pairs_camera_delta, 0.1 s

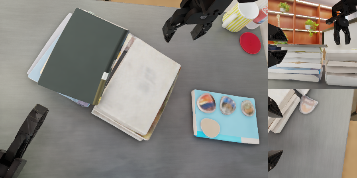R 136 -148 725, -18 32 93, 96 -13 23, 75. L -216 52 593, 41 -85 34, -24 26 94, 21. Camera 733, 24 -26 -94

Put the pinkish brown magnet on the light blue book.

R: position x=-26 y=-11 z=+14 rotation rx=-0.9 ry=+1.3 rz=+7.3 grip=+1 | L: position x=+0 y=+0 z=+0 rotation rx=+0.0 ry=+0.1 rz=-0.1 grip=+1
